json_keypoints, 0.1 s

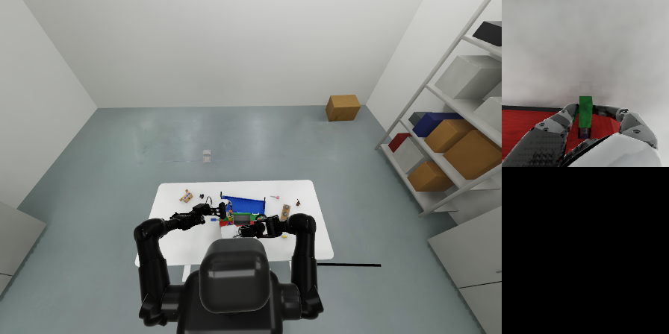R 323 45 44, 19 2 -98, -7 100 1, 13, tips -1 129 191, -1 165 211, -15 121 160, -37 126 155, -59 132 151. L 465 42 88, -13 -61 -78, 97 -22 2, 14, tips 6 110 200, 7 160 212, 18 115 159, 40 119 155, 62 123 151. Camera -51 -45 1141, 63 -3 -77, -3 -100 2
{"right": {"points": [300.8, 42.0, 162.0, 324.2, 28.5, 43.9, 321.9, 61.4, 44.3], "thumb": [-0.6, 129.4, 191.0], "index": [-0.8, 165.0, 210.7], "middle": [-15.5, 120.6, 159.5], "ring": [-37.0, 126.3, 154.5], "little": [-58.5, 132.4, 150.6]}, "left": {"points": [480.4, 114.7, 181.9, 481.7, 38.1, 88.0, 448.6, 45.7, 87.4], "thumb": [6.1, 110.2, 199.7], "index": [7.3, 159.9, 212.3], "middle": [18.3, 114.7, 159.2], "ring": [40.5, 119.3, 155.1], "little": [62.3, 123.2, 151.1]}}

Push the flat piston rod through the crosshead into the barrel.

{"right": {"points": [301.0, 41.5, 162.0, 323.5, 34.6, 44.0, 322.1, 54.5, 44.2], "index": [-0.9, 164.4, 210.7]}, "left": {"points": [475.3, 116.3, 182.2, 470.2, 41.5, 88.0, 450.7, 45.9, 87.7], "thumb": [6.0, 110.1, 199.7], "index": [7.3, 159.7, 212.2]}}
